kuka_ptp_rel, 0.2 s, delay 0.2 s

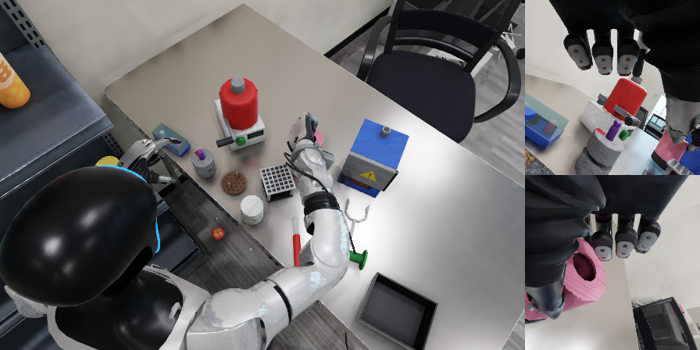R joints -70 -46 51 32 -79 -12 6, 457 -180 96, 34 -39 -86, -78 -62 -3, 64, tips 4 -65 140, 1 -151 136, 15 -88 86, 26 -92 78, 38 -100 70. L joints 0 32 4 -37 30 7 -7, 288 104 137, 32 -79 -52, 92 12 38, 69, tips -3 62 132, -4 155 130, 11 95 81, 26 99 78, 41 102 69. Camera 1 -184 781, 43 13 -89, 28 -96 0

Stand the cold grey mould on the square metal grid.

R: PTP_REL {A1 0.07, A2 -0.14, A3 -0.06, A4 -0.47, A5 0.08, A6 0.02, A7 0.34}
R: GRIP(44.0)
L: GRIP(71.3)
